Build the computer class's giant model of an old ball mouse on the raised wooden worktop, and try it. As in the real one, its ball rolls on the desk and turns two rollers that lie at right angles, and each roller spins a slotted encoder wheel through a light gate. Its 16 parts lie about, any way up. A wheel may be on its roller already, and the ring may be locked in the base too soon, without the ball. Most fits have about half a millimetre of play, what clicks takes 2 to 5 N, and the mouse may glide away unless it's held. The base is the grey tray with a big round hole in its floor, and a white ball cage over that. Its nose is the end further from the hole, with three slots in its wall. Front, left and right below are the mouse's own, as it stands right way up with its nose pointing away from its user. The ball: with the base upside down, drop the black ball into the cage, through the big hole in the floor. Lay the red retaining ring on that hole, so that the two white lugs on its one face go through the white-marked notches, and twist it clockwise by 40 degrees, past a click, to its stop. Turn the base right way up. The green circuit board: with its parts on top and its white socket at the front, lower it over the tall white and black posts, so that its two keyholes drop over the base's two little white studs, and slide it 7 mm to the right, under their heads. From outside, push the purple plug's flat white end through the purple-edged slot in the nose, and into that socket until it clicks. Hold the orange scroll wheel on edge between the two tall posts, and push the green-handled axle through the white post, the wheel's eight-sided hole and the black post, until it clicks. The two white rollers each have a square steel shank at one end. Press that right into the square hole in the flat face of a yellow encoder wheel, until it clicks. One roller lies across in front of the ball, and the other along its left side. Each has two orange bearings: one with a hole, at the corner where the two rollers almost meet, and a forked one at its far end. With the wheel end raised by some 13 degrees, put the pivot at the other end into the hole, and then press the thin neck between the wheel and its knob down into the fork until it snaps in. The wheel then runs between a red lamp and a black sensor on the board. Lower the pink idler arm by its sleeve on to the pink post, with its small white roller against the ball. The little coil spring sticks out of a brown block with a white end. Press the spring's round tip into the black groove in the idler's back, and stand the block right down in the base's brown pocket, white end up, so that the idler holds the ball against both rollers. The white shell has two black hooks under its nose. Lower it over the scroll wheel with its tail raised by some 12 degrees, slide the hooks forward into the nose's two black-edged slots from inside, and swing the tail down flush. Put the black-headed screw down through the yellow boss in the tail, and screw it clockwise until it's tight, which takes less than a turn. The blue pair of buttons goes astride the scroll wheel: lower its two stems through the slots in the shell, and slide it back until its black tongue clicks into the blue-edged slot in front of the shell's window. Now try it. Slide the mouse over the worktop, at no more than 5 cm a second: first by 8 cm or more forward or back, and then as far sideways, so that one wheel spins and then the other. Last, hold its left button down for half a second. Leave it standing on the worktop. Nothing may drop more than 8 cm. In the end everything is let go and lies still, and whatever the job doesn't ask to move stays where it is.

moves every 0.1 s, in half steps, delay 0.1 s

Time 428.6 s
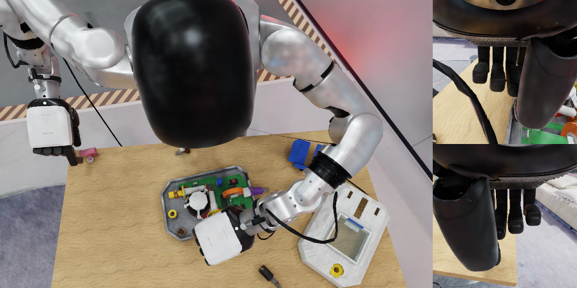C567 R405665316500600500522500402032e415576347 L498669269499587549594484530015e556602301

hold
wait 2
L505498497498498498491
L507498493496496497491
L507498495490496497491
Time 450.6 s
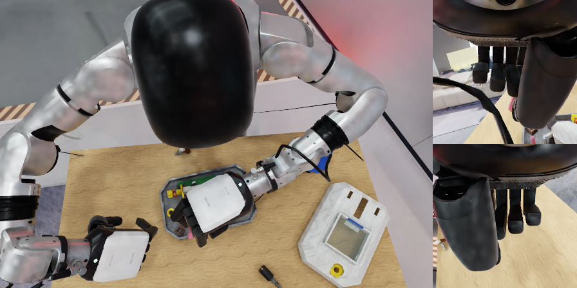C567 R448655271471579553592539492030e421599289 L485651268465594505591533525015e563604316

R525504552486460484500 L499508504531472496490
R531508551486460486500 L499508504531472494490
R537508550484460488500 L500508502531472494490
R535508551484460488500 L504508503531472494490
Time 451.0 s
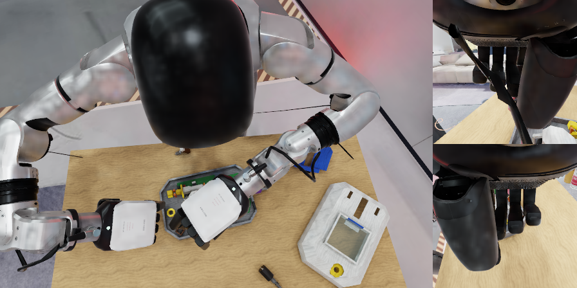C567 R452656280468586539595529512030e417598294 L485652269465592517586524546015e561607316

R535506549484460488500 L502506500531472494490
R536506547484462488500 L502504500529472496490
R524504532489474492500 L504502499519482497490
R522504529491478493500 L504504499515484496490
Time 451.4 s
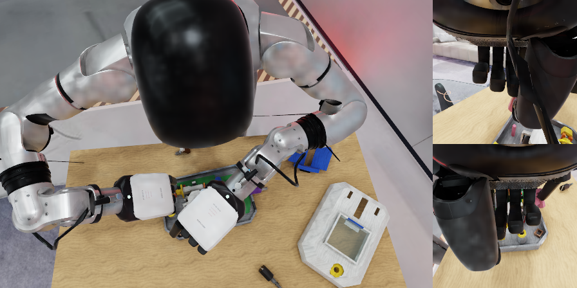C567 R458657289467592523592525531031e415600298 L485654270463588529577511563015e557611314

R520506533495478493500 L503502496515484496490
R523508540495478493500 L503502496515482496490
R512506528497484495500 L505502497509490495490
R505504519500492498500 L504504499513486494490
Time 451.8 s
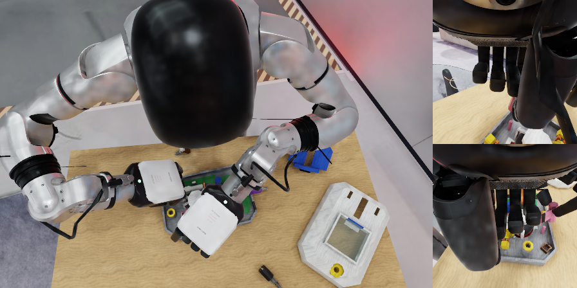C567 R462658293469594513588523542031e415602299 L485654270461585535571503571015e554614312

R500502514 L500504498519480495490e466522485
R498502514 L500508498525474493490e458524482
R498502514506500501500 L507508495525472493490
R498502514506500501500 L510512489517478492490
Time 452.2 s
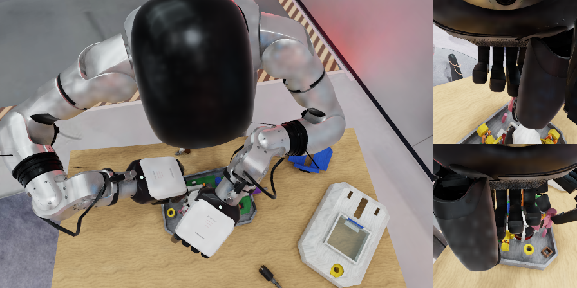C567 R462658293470595511587523543031e415603300 L483655271459580543563491577015e549617310

R496502514506500501500 L509516491513484494490
R498502512 L507514495505492495490
R499500510 L505512495
R499500506 L505514495
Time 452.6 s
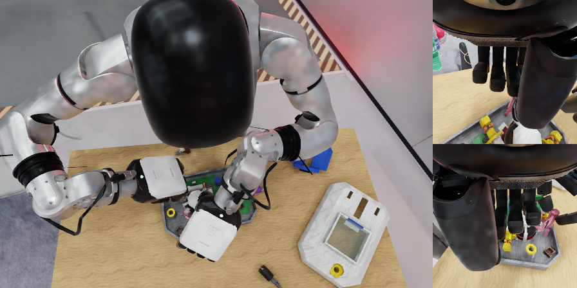C567 R462658294469594512587523544031e415603300 L485657271457577546555482581015e546618308

L503516492
Re499488496 L501510494
Re499488496 L501504496
R496502497
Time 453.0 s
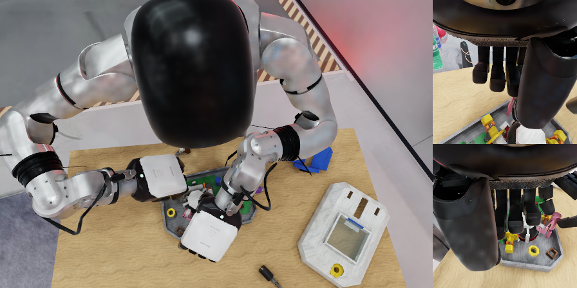C567 R462658295470594513587522544031e415602300 L485659270457578546555482582015e546618309

hold
hold
hold
hold
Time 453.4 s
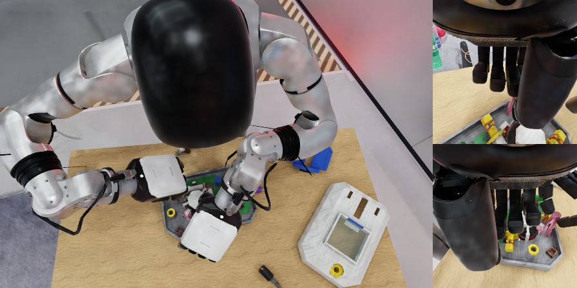C567 R462658295469594513587522544031e415602300 L485660271457578546555482582015e546618309

hold
hold
hold
hold
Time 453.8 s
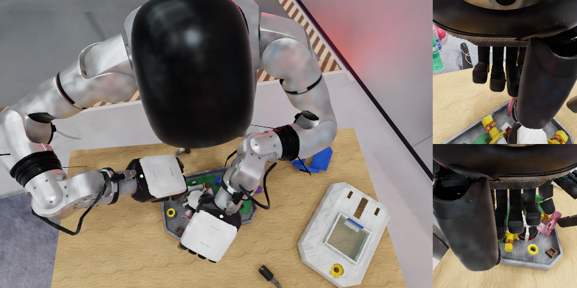C567 R462658295469594513587522544031e415601300 L485660270458579545555483582015e546618309

L498504500
L496506501498500500490
L494508501496500501490
L496510501494500501490
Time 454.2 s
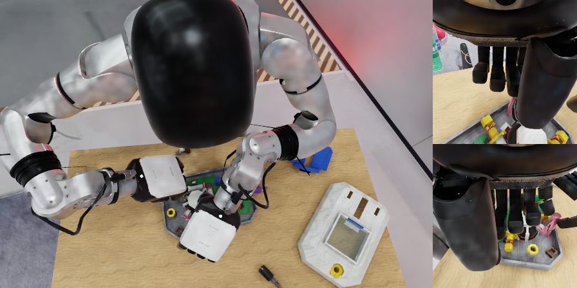C567 R462658295469594513587522544031e415601300 L485660270457579545555483582015e546619309

L498506500
hold
hold
hold
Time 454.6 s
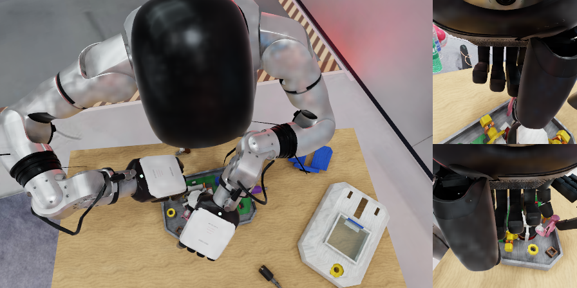C567 R462658295469594513587522544031e415601300 L484661270457580543555485582015e546619311

hold
L498502500
L500506498
L500508498
L502508500
L502510502
L500510502
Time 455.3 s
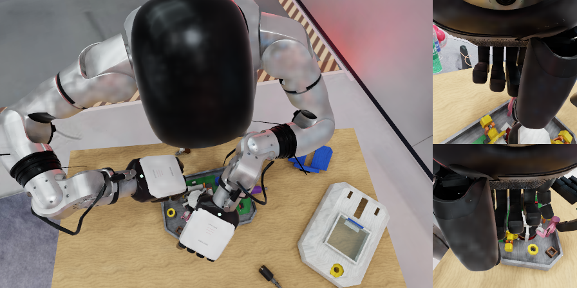C567 R462658295469594513587522544031e415601300 L484662270457580542555486582015e546620311

L500510500
L500510500
L500506500
hold
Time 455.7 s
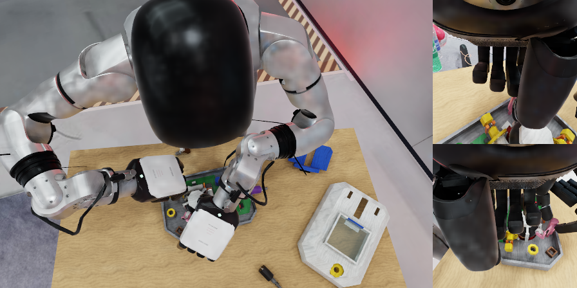C567 R462658295469594513587522544031e415601300 L484664270458580542555486582015e546620311

hold
hold
L500506502500502502490
L500512502
L498514502
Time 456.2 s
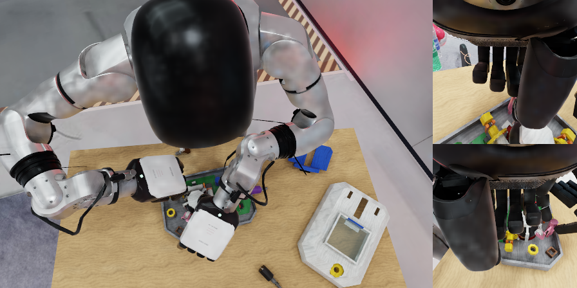C567 R462658295469594513587522544031e415601300 L484665270457580542555486582015e546620312

L500516502500504500490
L502516502
L502516502500504500490
L500512502
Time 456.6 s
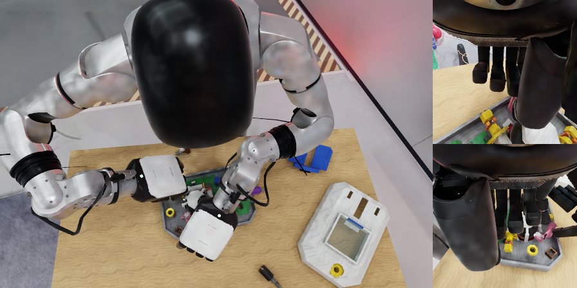C567 R462658295469594513587522544031e415601300 L484667270457580543557487581015e546620313

L500506502
hold
hold
hold
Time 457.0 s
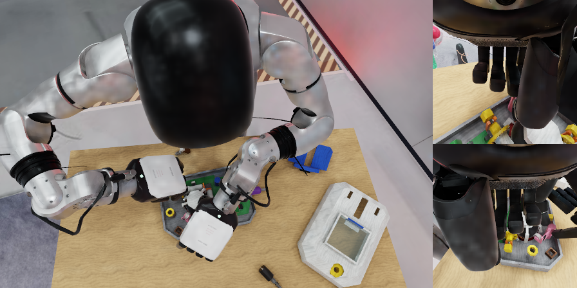C567 R462658295469594513587522544031e415601300 L484668270458580543558487581015e546620313

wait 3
L500504502500504500514
L500504500498508500500
L500504500500508500510
L500502500
L502502500502500498515
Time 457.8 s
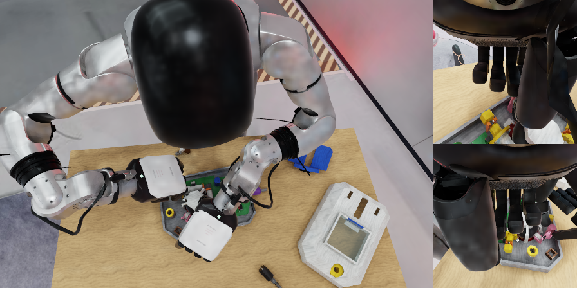C567 R462658295469594513587522544031e415601300 L483668270459580544561489579017e547620313

L502500498500500498515
L502488498500500498510
L500476498500500498506
R497502510498486498500 L500456500498502500506
